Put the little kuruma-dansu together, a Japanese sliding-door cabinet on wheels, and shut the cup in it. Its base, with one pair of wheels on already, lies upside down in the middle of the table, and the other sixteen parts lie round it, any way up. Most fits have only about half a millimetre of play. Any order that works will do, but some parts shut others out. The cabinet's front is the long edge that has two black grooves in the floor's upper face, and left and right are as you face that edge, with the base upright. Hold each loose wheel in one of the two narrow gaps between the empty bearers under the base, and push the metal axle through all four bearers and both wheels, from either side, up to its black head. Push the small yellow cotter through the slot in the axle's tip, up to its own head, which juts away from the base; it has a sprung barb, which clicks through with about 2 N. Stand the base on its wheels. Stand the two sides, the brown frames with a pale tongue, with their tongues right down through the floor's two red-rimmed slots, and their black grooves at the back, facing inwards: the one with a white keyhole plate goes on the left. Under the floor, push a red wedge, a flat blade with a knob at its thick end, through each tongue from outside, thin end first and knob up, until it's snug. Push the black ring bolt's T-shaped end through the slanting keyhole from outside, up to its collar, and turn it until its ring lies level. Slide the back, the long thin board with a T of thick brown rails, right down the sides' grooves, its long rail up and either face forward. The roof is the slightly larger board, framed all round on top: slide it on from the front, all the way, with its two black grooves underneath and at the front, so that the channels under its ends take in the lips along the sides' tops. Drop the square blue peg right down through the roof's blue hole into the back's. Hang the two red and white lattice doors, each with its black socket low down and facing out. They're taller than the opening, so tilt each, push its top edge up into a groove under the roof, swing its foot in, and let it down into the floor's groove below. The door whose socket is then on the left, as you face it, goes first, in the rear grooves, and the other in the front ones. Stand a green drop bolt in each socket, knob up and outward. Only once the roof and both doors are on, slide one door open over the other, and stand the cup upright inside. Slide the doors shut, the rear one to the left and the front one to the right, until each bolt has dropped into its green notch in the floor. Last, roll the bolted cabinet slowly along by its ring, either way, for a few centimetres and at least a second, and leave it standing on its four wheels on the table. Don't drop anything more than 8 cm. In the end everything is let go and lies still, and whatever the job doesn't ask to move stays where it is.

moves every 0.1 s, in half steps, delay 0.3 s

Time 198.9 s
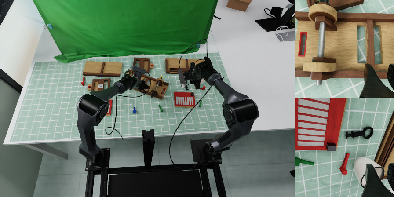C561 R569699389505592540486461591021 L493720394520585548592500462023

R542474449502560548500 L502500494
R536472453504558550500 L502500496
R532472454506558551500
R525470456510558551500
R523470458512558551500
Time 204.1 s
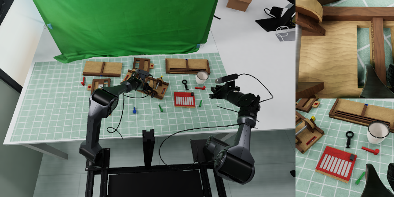C561 R587680362480567572596499528021 L498735401520587546592500460023

L502500498500502500488
L502500498500502500488
hold
hold
hold
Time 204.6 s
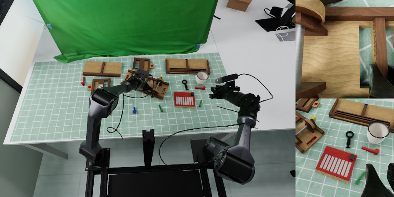C561 R587680362480567572596499528021 L498735401520587546592500461012

hold
L500468498
L498438500500500500490
L490408501495484486490
L485380507492468471490
R484482525497504518500 L487362517494456453490
R470464550495506536500 L486358523494448443490
R448444574492508554500 L490360521493446437490
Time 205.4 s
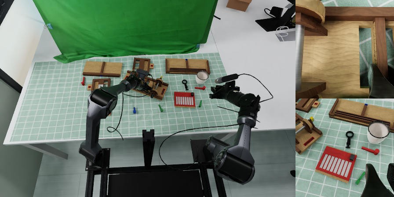C561 R587680362480567572596499528021 L496731398519590540594496465012

R433436585487508561500 L493364517493448435490
R419440586481508567500 L495362516491450433490
R409446585475506566500 L497356514493452433490
R400450578471504566500 L495354512491456431490
R394456574469502564500 L495352508491458429490
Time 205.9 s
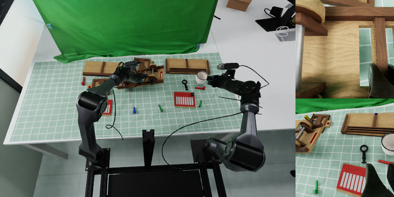C561 R580672375466563570594528521021 L493714400534585540593464499012

R388464568465500561500 L496354504491460429490
R383468561461498557500 L494356502490462427490
R378474553460498555500 L492364495488464427490
R372478546458496553500 L491372489484468427490
R369484538456496549500 L489380487482470426490
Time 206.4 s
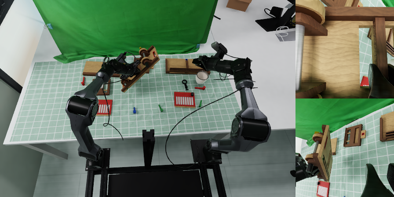C561 R561664393443556560572569505021 L491694401554571544565431531012

R367486532454494547500 L487384485482472426490
R364492520453492542500 L483392485481476428490
R363494513451492540500 L481398484481478430490
R361498503451490536500 L483410485485482439490
R362502497451490534500 L487420485488486447490
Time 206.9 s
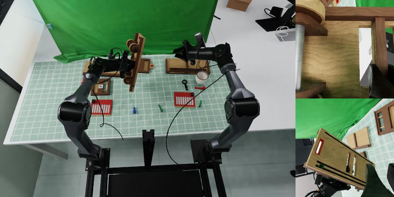C561 R536662405425548546543588479021 L488677401570550551519419555012

R365506488452488530500 L497432484497494464490
R367508482454488527500 L505442484502500476490
R385508479462488521500 L509446485505504486490
R401508478471490516500 L511448485507504488490
R439502481483492509500 L511448485507504488490
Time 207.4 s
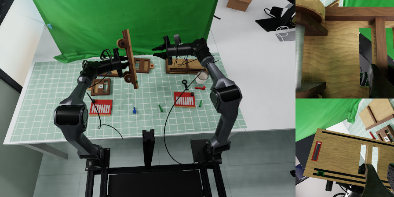C561 R509664408413541528522583449021 L483671402574535557485426565012

R471494486494494504500 L509448485509504491490
R489490489 L509454487507504492490
R493488489 L507470492504504494490
R495490490 L502484498
R495490490 L500494500
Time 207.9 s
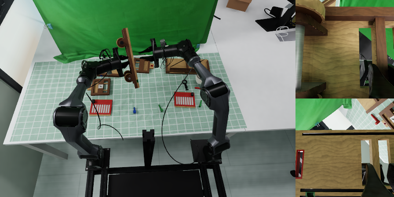C561 R494667406409537519518575436021 L483667400576532557483426564012

R495492492
R495494492
R496498494
hold
hold
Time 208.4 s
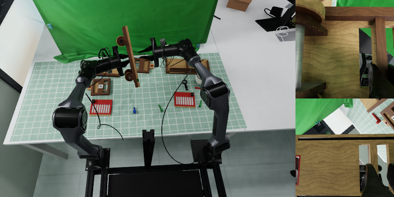C561 R494666405409537519518576437021 L484664399577529556482425564012

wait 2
R488504503
R476510504
R465516507
R461522509
R465522513498504500500
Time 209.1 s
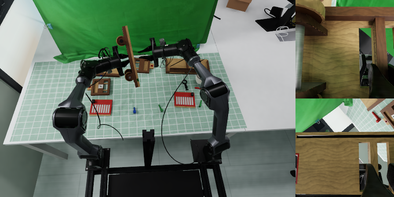C561 R492666404408536517519576438021 L484664400577529556482425564012

R471518516
R477514516
R481510515
R485510515
R487510515
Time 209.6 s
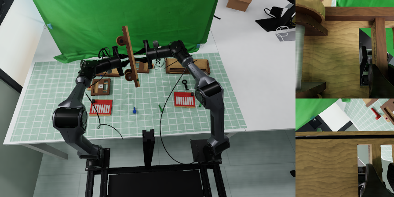C561 R484669404408537514520575437021 L484664400577529556482425564012

R491510515
R493510513
R493508513
R493506513500504498500
R493506513
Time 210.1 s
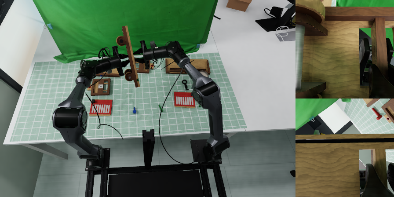C561 R481670405408537515520575437021 L484664400577529556482425564012

R497506512
R499506508
R501506508
R501506508
R501506508
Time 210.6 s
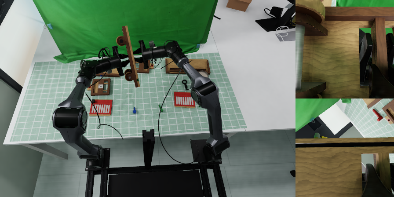C561 R480671406408537515520575437021 L484664400577529556482425564012

R502504506
R502502506
R502500504
hold
hold
hold
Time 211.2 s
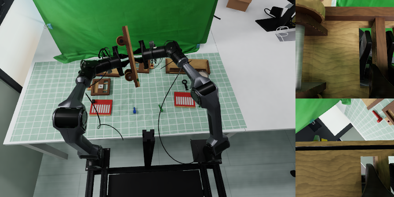C561 R480671406409537516520575437021 L484664400577529556482425564012

hold
R500500500498500500479
R500500500498500500479
R500500500500500500489
R498500500500500500489
R500500500500500500489
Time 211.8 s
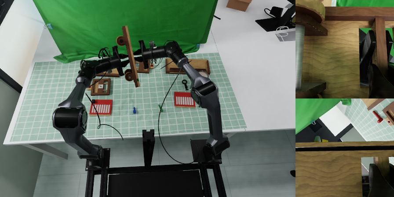C561 R480671406409537516519575436012 L484664400577529556482425564012

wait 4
L500502500502500500514
L500502500502500500512
L500502500500500500509
R498492498 L500508502
R498494498 L500506502
R500494498 L500506500
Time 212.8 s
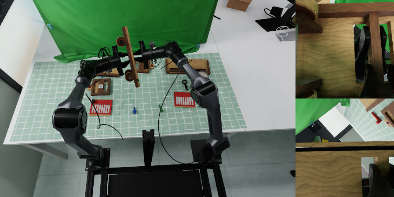C561 R480672407409538516520574436012 L484663400577528557482424562023

R500494498 L500506500
R500494498 L500506500
R500494498 L500506500
R500494498 L500506500
R500494498 L500506500
R500494500 L500504500
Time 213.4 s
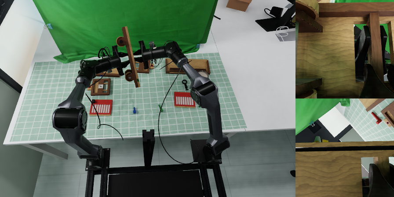C561 R480673407409538516520574436012 L484663400577528557481424563023

R500496500 L500504500
R500496500 L500504500
R500496500 L500504500
R500496498 L500504500
R498496498 L500504500
R500496500
hold
hold
R498496498
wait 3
L485498489
L470492478
L471492480
L470490478
R504498502 L468490477
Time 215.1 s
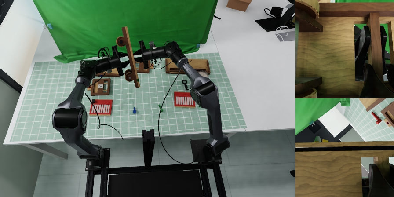C561 R480673406409538516520574436012 L483663398578528556481425563023

R506498504 L466488477
R504500504 L475492484
R504498504 L485500483
L487508481
L487508481
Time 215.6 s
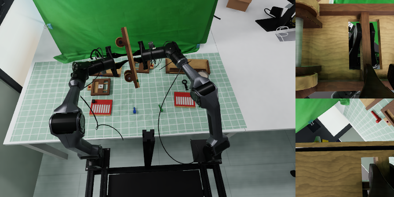C561 R479673406409538516520574436012 L477659395577527558480424562024

L487506481
L487506483
L487506483
L489508485
L495510488
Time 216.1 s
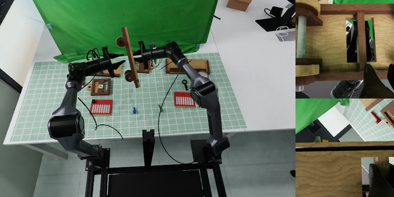C561 R480673406409539516520574436012 L474658393577526558480424562024

L499510490
L501512492
L501512492
L501512492
L498508494
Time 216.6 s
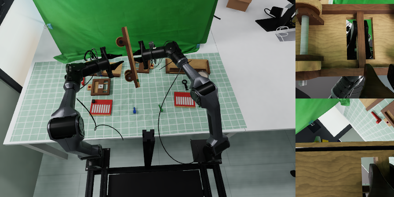C561 R480672406409538516520574436012 L472657392577526558480424562024

L498504498
hold
hold
hold
L479504486513500517500
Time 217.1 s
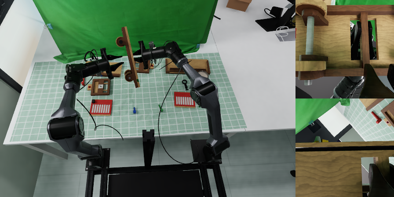C561 R480672406409538516520574436012 L472658391577528557481425563024

L456508475525502534500
L442514465538504551500
L441520463542506557500
L443524463541508561500
L444526466541508563500
L446528466539510565500
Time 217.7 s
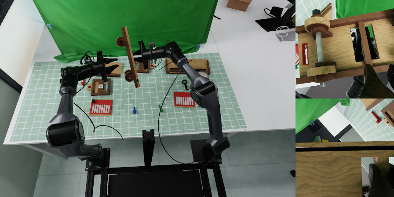C561 R480672406409538516520574436012 L465660387572534560496415552024

L444528466537510567500
R499532492512496481490 L442528465535510569500
R499562486523490462490 L442528465533512569500
R503584482532486444490 L442530465531512571500
R506592480537484437490 L442530467529512570500
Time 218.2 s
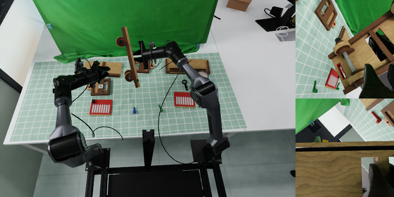C561 R480673406409539516521574436012 L455665378560546566539412526024

R513588485539482435490 L442530467527514572500
R521584492539482435490 L441530465525514572500
R528578500541482437490 L441530465523516572500
R534572507541482437490 L443530463520518574500
R539568511541482435490 L445528464517518571500
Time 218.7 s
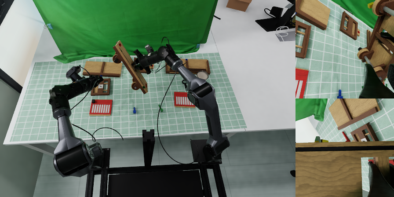C561 R482690402430569519559570459012 L443672368542558570580441501024

R545568514541480433490 L447528464515518571500
R549570512539480433490 L452524470511516561500
R551570512537478431490 L458518475508514553500
R549566514537476431490 L469510488505506535500
R549562518537474431490 L480502496505502518500
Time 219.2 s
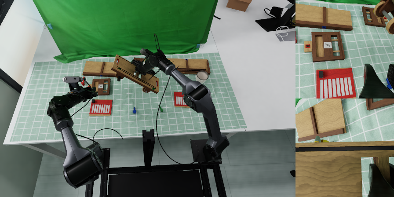C561 R490702403461586532588545485012 L434678359523566572597485482024

R541564517533476440490 L486498503503498508500
R533568517528478452490 L490498505504496504500
R517548513520484469490 L492498505
R505524512515490485490 L491498507
R499506512511492493490 L494496506
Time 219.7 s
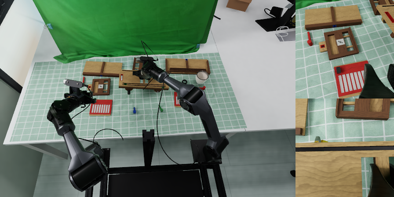C561 R499715404492589545600507505012 L431680356518567572597498478024

R497496512510492497490 L496498504
R497496510508492495490
R499498508508494495490
R502498506506494494490
R502500504504496496490
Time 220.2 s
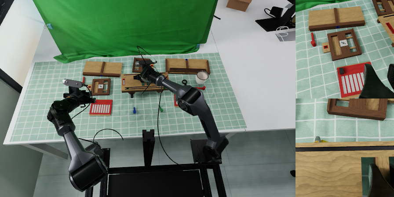C561 R500719404495588547600502507012 L430680357515566573598500479024

hold
hold
hold
hold
hold
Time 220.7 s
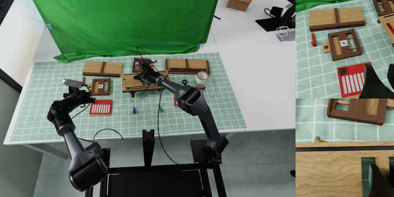C561 R500719406496587550600499509012 L430680357515566573598500480024

hold
R498510500
R498518498
R498518498
R498522498
R498522498
R498526498
R498524498
R500524498496502500490
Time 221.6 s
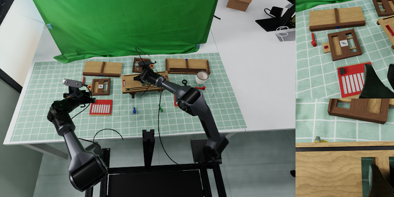C561 R500721405495586550599499511012 L430680357515566573598500480024

R500522498
R500520498
R498518498
R498516498
R500514498
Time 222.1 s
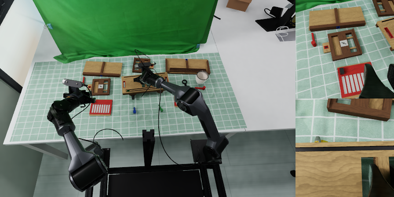C561 R500723405496586550599499511012 L430680357515566573598500480024

R502512498498502502514
R502510498498502502512
R500510498498502500508
R506518494
R509522493494502496500
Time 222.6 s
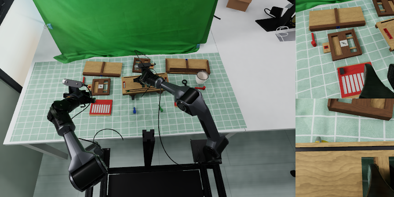C561 R499723406493586551599501512023 L430680357515566573598500480024

R508522495494502496500
R506520494494502496500
R506516494
R504508494
hold
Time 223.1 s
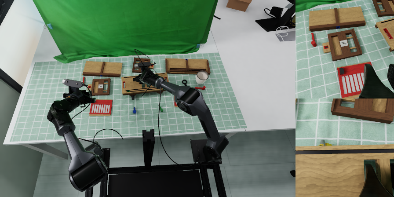C561 R499723405494586551599501511023 L430680357515566573598500480024

hold
hold
hold
hold
hold
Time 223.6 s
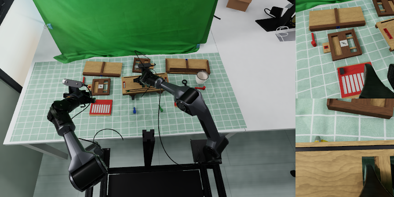C561 R500725405495587549599500510023 L430680357515566573598500480024

R501478488 L488528519484492495500
R504458476 L477556536471482492500
R520444475 L471578560462472493506
R534440477498500498500 L470590574460468497507
R559450491494498498500 L483590589468470504507
R580460502492498495500 L497588596475472506500
R608462508490498497500 L518580602485480509505
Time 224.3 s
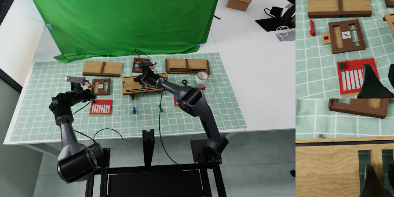C561 R500718402495587550599500510023 L428689364513577562599494488028

R624460510488496499500 L532578601493484510500
R632456502488494501500 L547574594499492508505
R633454496490494501500 L557570589504496506500
R632454484492492503500 L550560574
R630456476494492504500 L543554562
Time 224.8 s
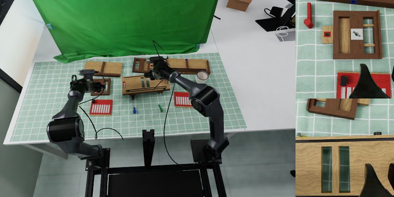C561 R521707402494590543599501511023 L432711384500588548600498503037

R629458466496492506500 L523530538
R625458460499492508500 L510512521
R620458449503490508500 L501498510
R617458443505490510500 L500494506
R609460434511488509500 L500496504
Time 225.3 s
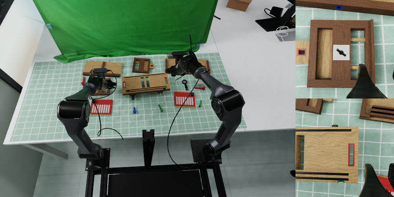C561 R546698398489591539599505515023 L440721394498588548600500504038

R606460428515488509500 L500496504
R599462417521490508500 L500496504
R593462413528490506500 L498496502
R580466406536492501500 L500498502
R570470405542492497500
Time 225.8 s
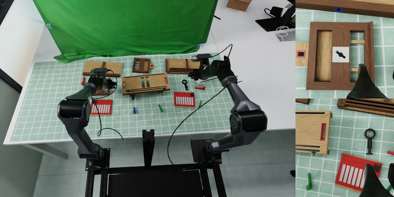C561 R570688385480588544597512521023 L440721395498587549600500504038

R553478416545496491500
R542482429545498487500
R521490458529498490500
R509496483515498493500
R502502496
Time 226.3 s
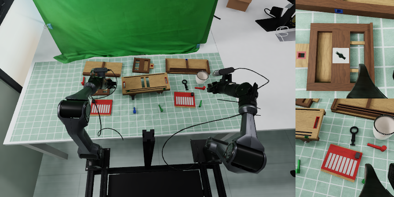C561 R587681365479571567596504527023 L440721395498587550600500504038

R502506498
R502506498
R502504498
hold
hold
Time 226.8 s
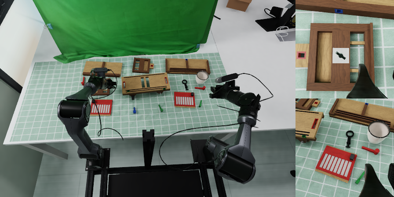C561 R587680362479568571596499528023 L440721395498587550600500504038

hold
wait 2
L499514508
L499530518
L500542526500502498500
L498546526
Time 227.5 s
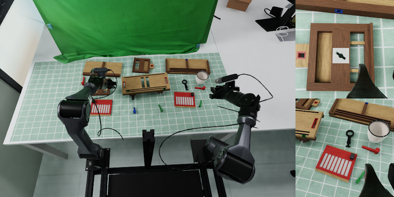C561 R587680362479567571596500528023 L440721396498587550600500504038

L499530518
L497528516
L497526516
L497528516
L495520512
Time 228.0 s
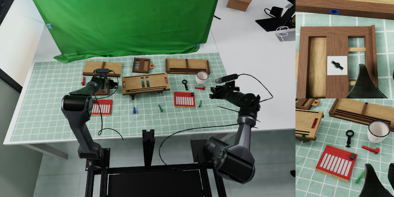C561 R587680362479567571596500528023 L441728400499587550600500502038

L495516510
L493516510
L493518510
L494514506
L494512506
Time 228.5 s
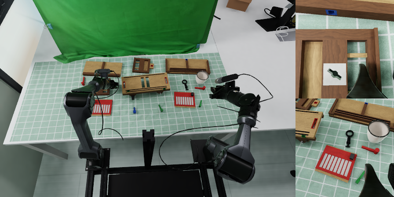C561 R587680362480567571596500528023 L442732402500587550600499502038

L494512506
L494512506
L494510504
L494506502
L494504502
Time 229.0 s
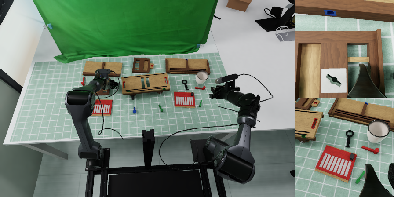C561 R587680362480567571596500528023 L442735404500587550600499502038

L494504500
L494504500
L494504500
L496502500
hold
hold
